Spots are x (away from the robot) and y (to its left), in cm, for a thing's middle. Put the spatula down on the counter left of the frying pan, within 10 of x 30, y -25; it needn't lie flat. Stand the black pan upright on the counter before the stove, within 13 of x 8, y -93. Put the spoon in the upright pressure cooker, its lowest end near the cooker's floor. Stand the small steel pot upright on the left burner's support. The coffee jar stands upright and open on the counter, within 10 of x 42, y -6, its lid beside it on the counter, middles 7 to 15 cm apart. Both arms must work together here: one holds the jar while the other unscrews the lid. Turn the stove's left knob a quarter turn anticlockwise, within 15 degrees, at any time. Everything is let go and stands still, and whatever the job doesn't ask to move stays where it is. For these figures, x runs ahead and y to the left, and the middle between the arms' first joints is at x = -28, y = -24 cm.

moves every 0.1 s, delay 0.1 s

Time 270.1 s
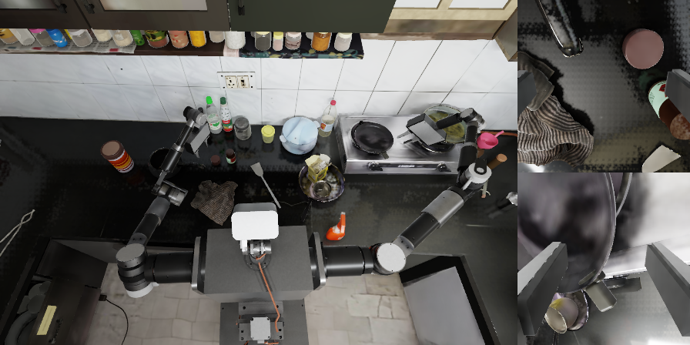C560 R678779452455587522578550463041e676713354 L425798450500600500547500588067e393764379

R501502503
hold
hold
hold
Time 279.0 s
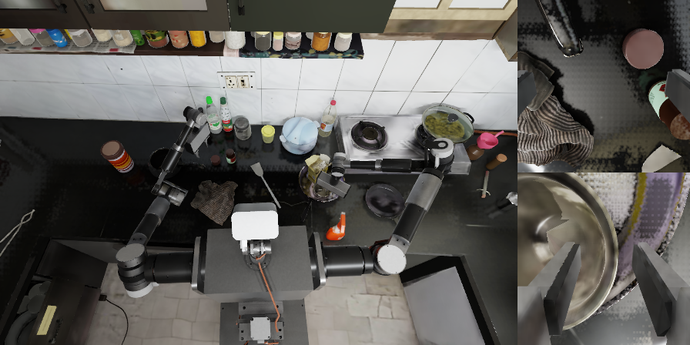C560 R591823402512598518583500445027e657703371 L425798450500600500547500588067e393764379

R502509500500500500473
R500502499500500500473
R500500500500500500493
R500500500500500500492
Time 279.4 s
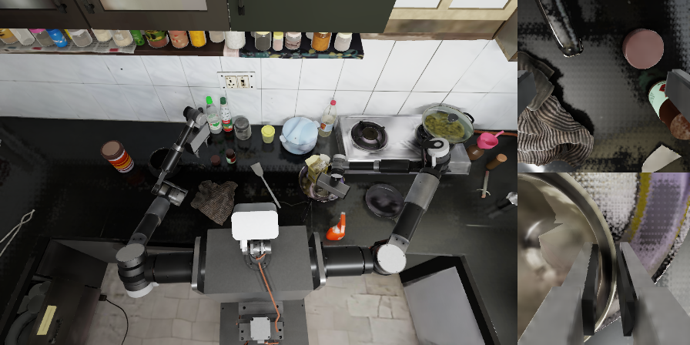C560 R591825402512598518583500445008e656704371 L425798450500600500547500588067e393764379

R500500500500500500492
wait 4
R500491499
R500481499
R503464500
R505451499
R515446501501498501493
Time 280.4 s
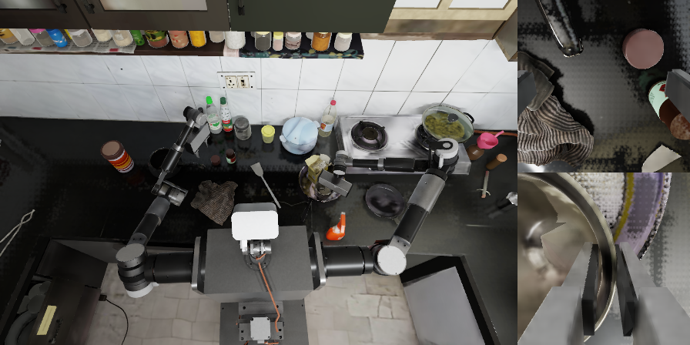C560 R593812401512598517583499445008e661698365 L425798450500600500547500588067e393764379

R525445502501497501493
R534447504501498501493e528477453
R538449506501497501493e528483451
R542454513501497501493
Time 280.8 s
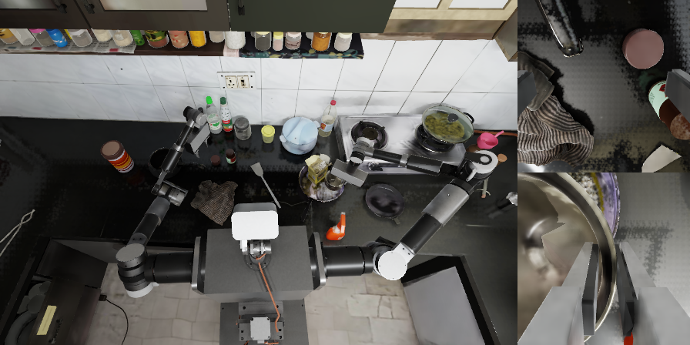C560 R606789402511598517587499450008e672690349 L425798450500600500547500588067e393764379

R543460520501497502493
R542471532501497502493
R541482543501497501493
R538491548500497501493
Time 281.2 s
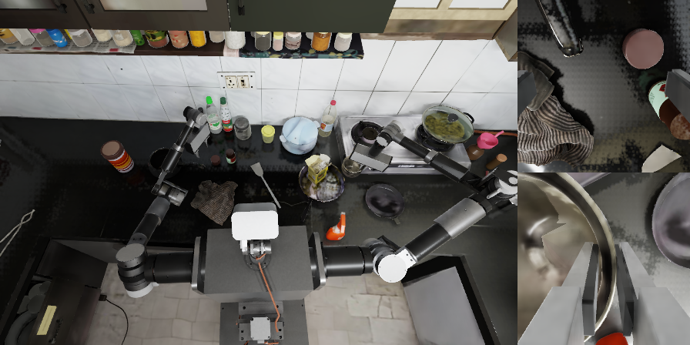C560 R624776416508598519590502456008e678690339 L425798450500600500547500588067e393764379

R535497550500497501493
R535499550500497501493
R534499550500496501493
R535499551500496501493e485502526
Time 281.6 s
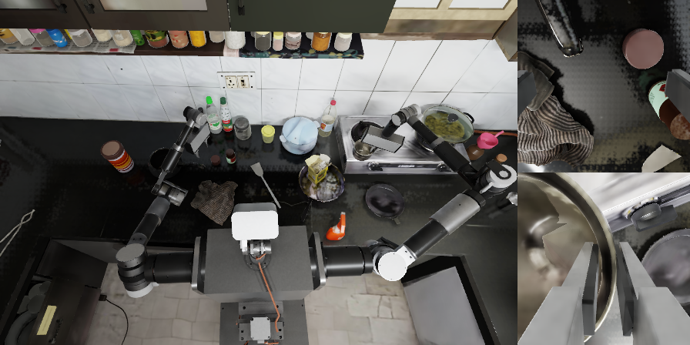C560 R639774439505598519592503462008e675693346 L425798450500600500547500588067e393764379

R535499551500497501493e481503530
R535498551500497500493
R533499551500496501493
R529503548500497501493
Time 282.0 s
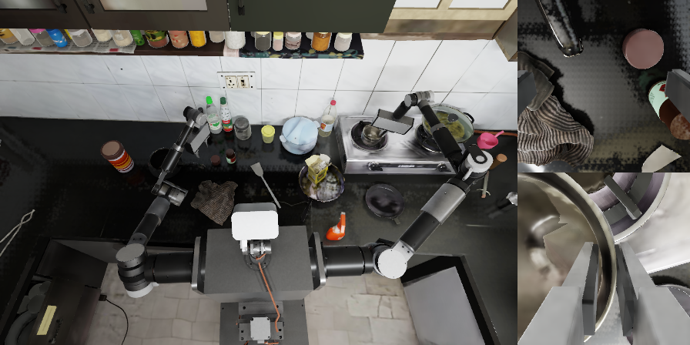C560 R654773462502598520595504468008e666696359 L425798450500600500547500588067e393764379

R527506544500498500493
R517509532
R509512520
R503507509
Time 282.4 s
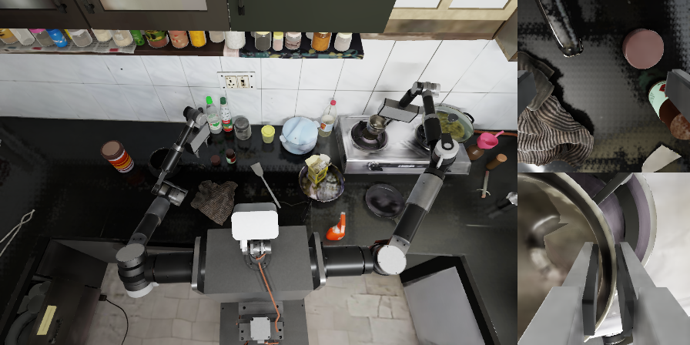C560 R663777476502598520595504469008e655702372 L425798450500600500547500588067e393764379

R499502502
hold
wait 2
R500505502
R500510503
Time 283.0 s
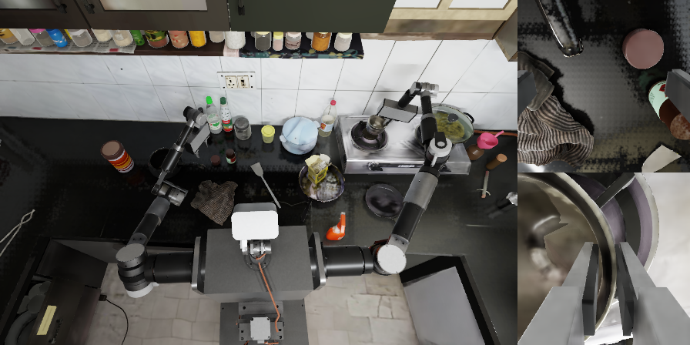C560 R663778477502598520595504469008e653704374 L425798450500600500547500588067e393764379

R499510501
R500509500
R500508500
R500507500
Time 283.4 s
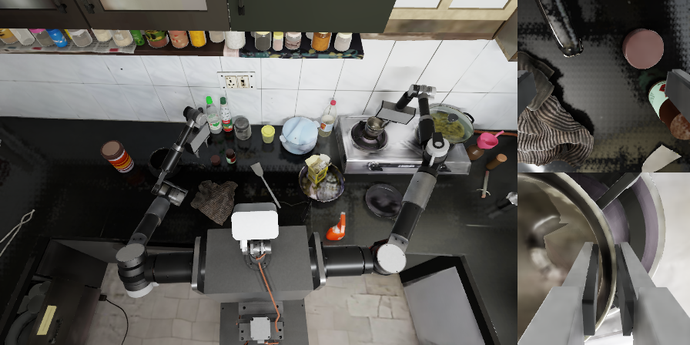C560 R662783477502598519595504470008e652706375 L425798450500600500547500588067e393764379

R500504500
hold
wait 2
R500500500500500501519
R500500500500500501519
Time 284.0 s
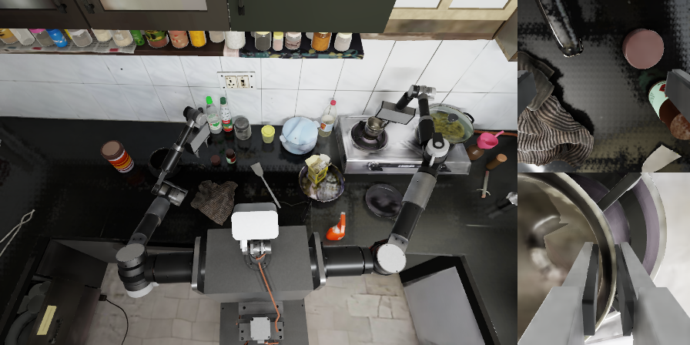C560 R662783478501598520595505469021e653706375 L425798450500600500547500588067e393764379

R500501500500500500505
hold
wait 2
R500491498
R499482496
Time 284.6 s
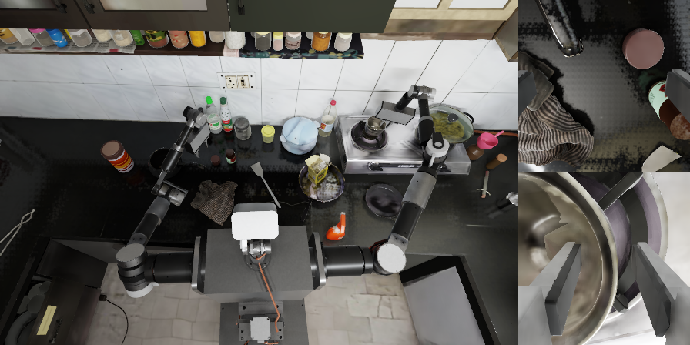C560 R662782477501598519595505470026e655705372 L425798450500600500547500588067e393764379

R497479486502495496519
R496479475504491493519
R497490463507488490500
R495502456509484487500
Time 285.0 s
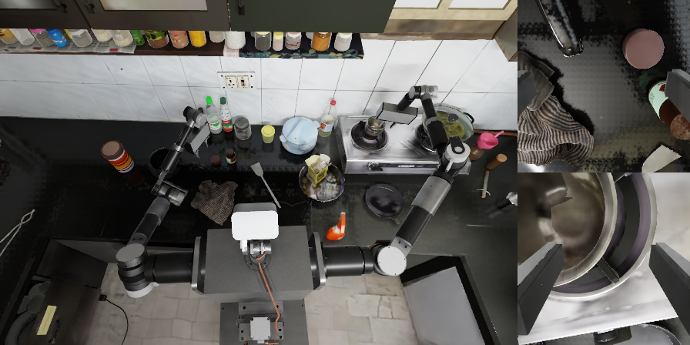C560 R660775468508596527598497482045e666698359 L425798450500600500547500588067e393764379

R492507447510480484500
R490508443512478482500
R489512446512476481500
R491517452513476481500
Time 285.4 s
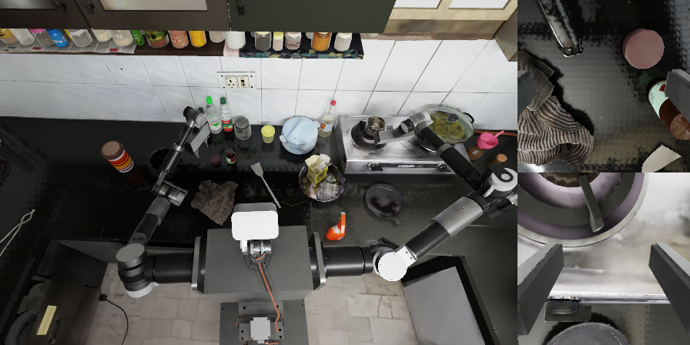C560 R657779445521585549595470512045e683695334 L425798450500600500547500588067e393764379

R492521460513476481500
R493523467512477482500e516518458
R495526474512478482500e512520465
R495529478512477481500
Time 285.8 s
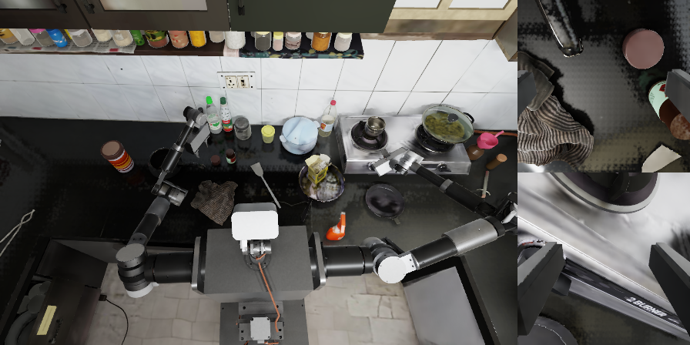C560 R655788432520564574572439533045e691703314 L425798450500600500547500588067e393764379

R496531480511478482500
R496532479510478482500
R496531480510479483500
R497530481510481484500
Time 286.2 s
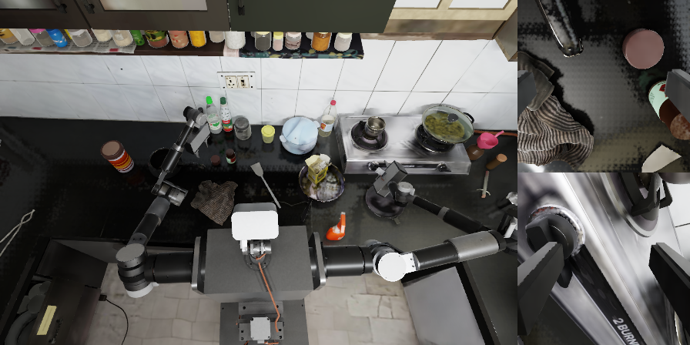C560 R653799425507544590539416538045e695712305 L425798450500600500547500588067e393764379

R499525484506486488500
R498520488503490492500
R499509495502495496500
R499505497
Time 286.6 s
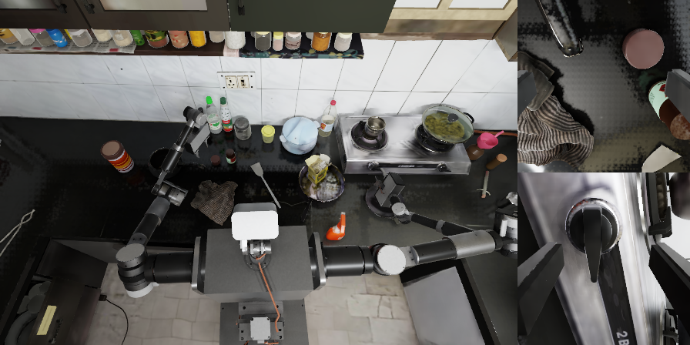C560 R652807420497536593522409536045e695714304 L425798450500600500547500588067e393764379

hold
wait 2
R500502506500500500495
R500505512500500500495
R499509519
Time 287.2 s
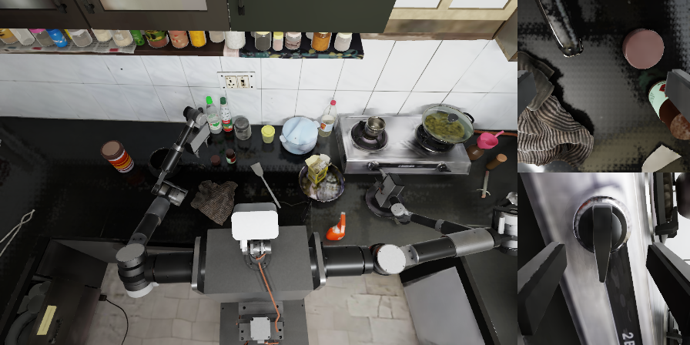C560 R652808423497536593522409536041e694714309 L425798450500600500547500588067e393764379

R498511524
R498509520
R499507515
R499504507500501499468
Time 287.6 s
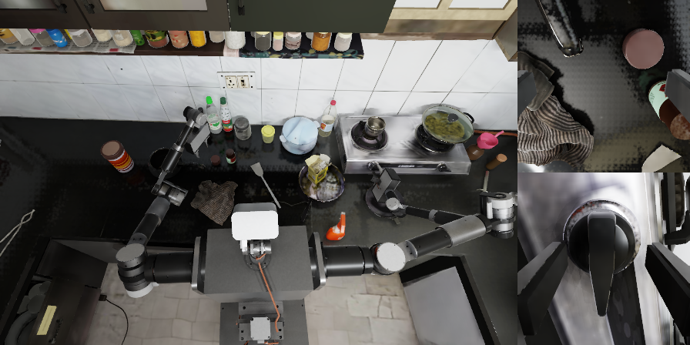C560 R652811431497536593521409536041e692714320 L425798450500600500547500588067e393764379

R499501501500501499468
R499500500500500500493
hold
hold
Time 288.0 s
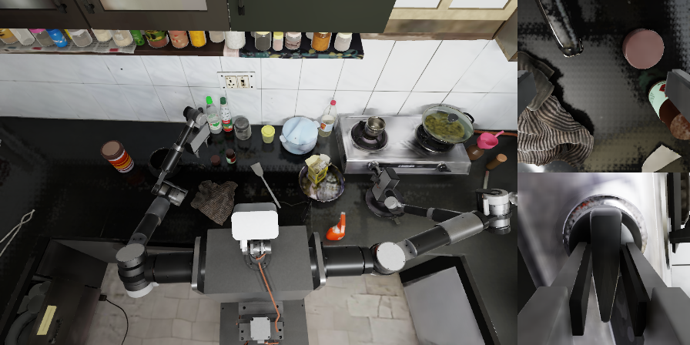C560 R652812431499536593521409536014e692714322 L425798450500600500547500588067e393764379

hold
R500500500500500500505
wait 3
R500500500500497493500
R500500500499494486500
R500500500498489475500
R500499501498486465500
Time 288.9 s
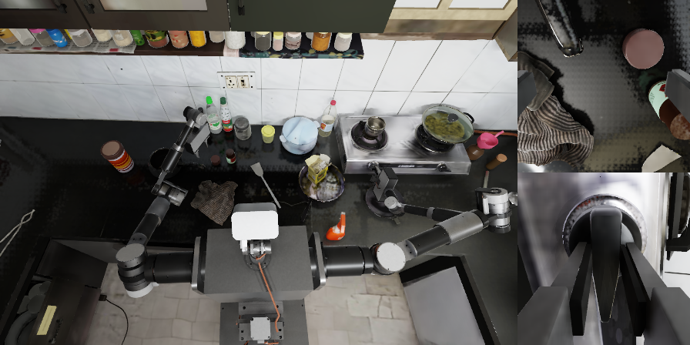C560 R652812431498537593496407537014e691712325 L425798450500600500547500588067e393764379

R500500501498485462500
R498500500498484461500
R498500500497483460500
R499500501497483459500
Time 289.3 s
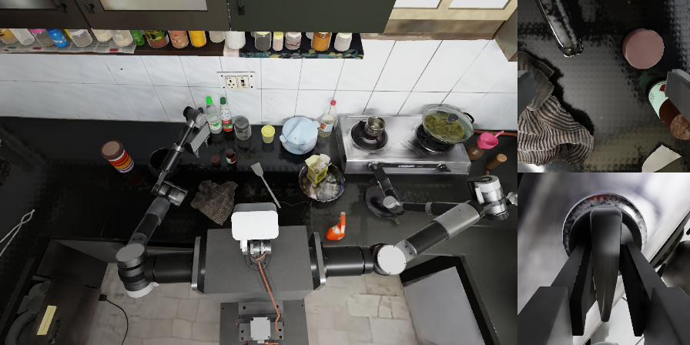C560 R652811432499539592435430529014e686705335 L425798450500600500547500588067e393764379

R499500501498484461500
R498501500497485463500
R498501500498489473500e485489523
R498501501498492482500e490495514
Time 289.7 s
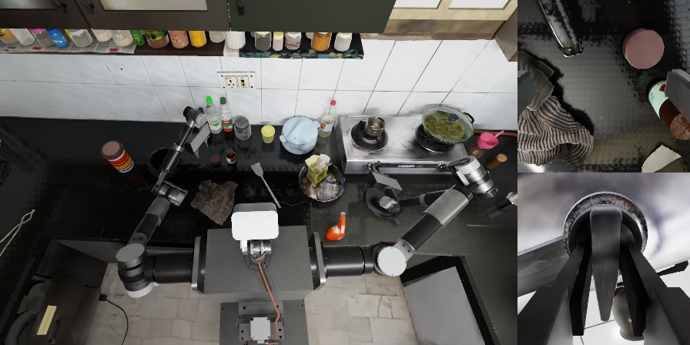C560 R652811432501540592404475512014e678698346 L425798450500600500547500588067e393764379

R500501500499496491500
hold
hold
hold
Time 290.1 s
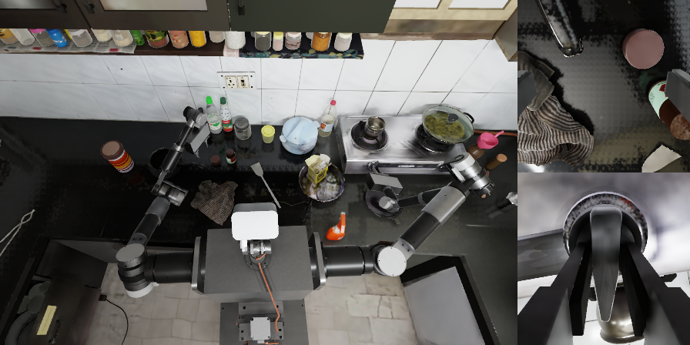C560 R651811432501540592402482509014e676697349 L425798450500600500547500588067e393764379

hold
R500501500500500500521
R500501500500500500521
R502501500499501500506
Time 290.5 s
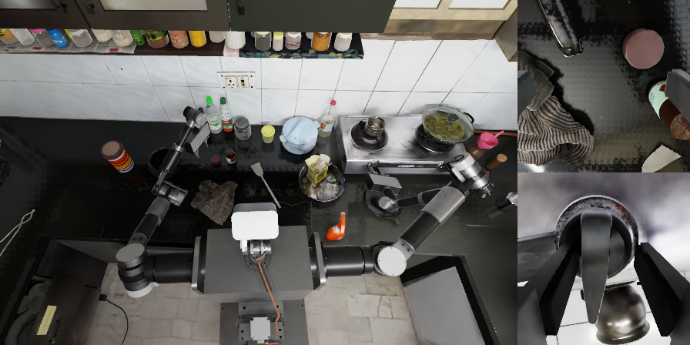C560 R649811431500540592402482508034e676697349 L425798450500600500547500588067e393764379

R500500500500500500500
R500500500500500500500
R504503500
hold
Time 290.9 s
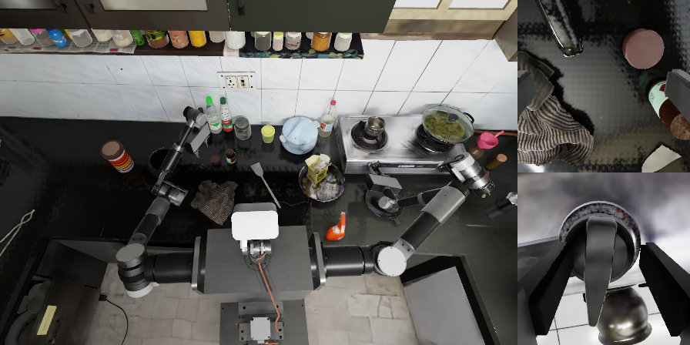C560 R651812432501541591402482509034e676697349 L425798450500600500547500588067e393764379

hold
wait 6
R500496492
R500493485
R500484483493500501500
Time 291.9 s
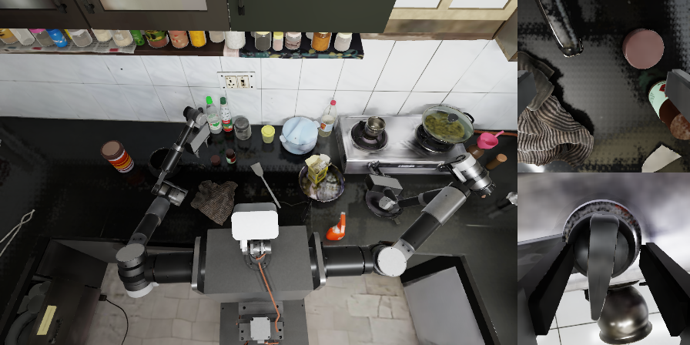C560 R651810428501541591402482509034e675691347 L425798450500600500547500588067e393764379

R499476483486500501500
R500467491484500500500
R500466497482500500500
R500471501487499500500e463447491
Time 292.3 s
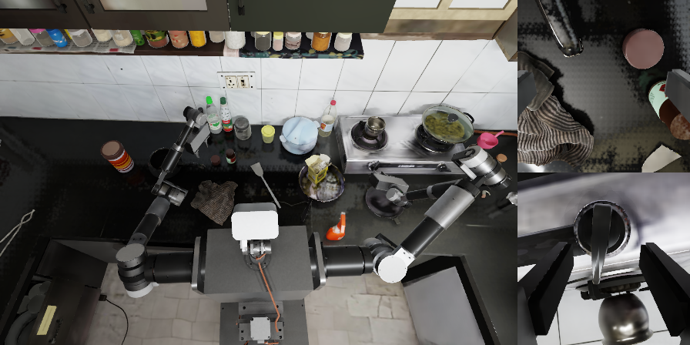C560 R650801422500564576402484514034e667671341 L425798450500600500547500588067e393764379

R500479502492499500500e476469491
R501490501497500500500
R501496502
hold
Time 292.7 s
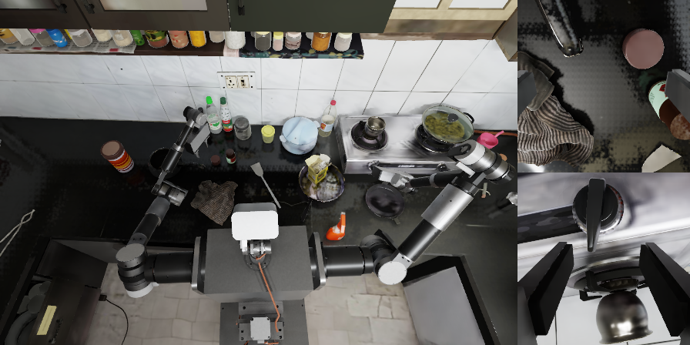C560 R650796422500569572402485514034e658659339 L425798450500600500547500588067e393764379

hold
hold
hold
hold
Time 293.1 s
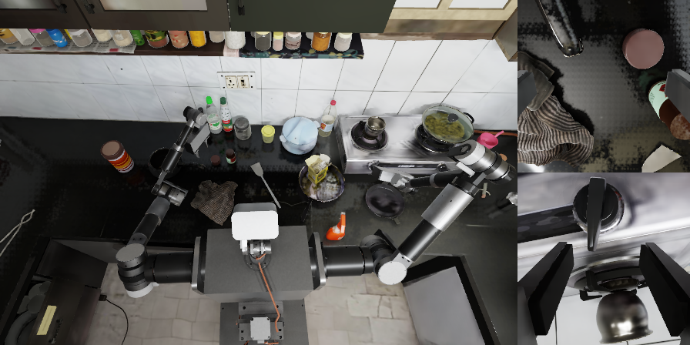C560 R650796422500569572402485514034e658659339 L425798450500600500547500588067e393764379

hold
hold
hold
hold
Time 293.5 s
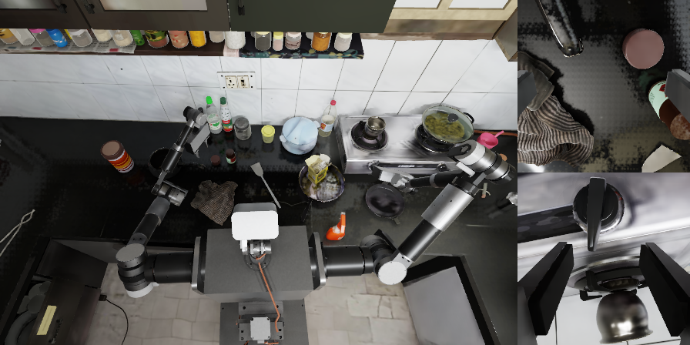C560 R650796422500569572402485514034e658659339 L425798450500600500547500588067e393764379

hold
hold
hold
hold
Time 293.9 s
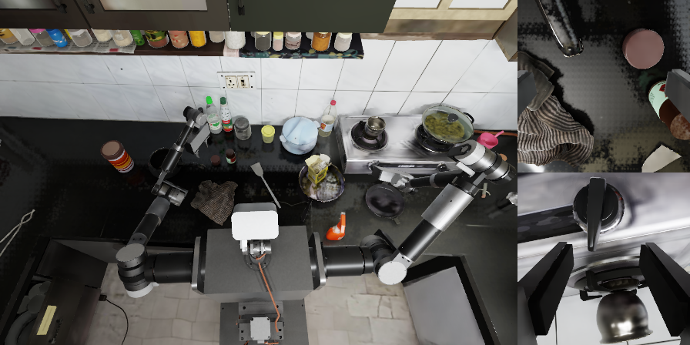C560 R650796422500569572402485514034e658659339 L425798450500600500547500588067e393764379

done
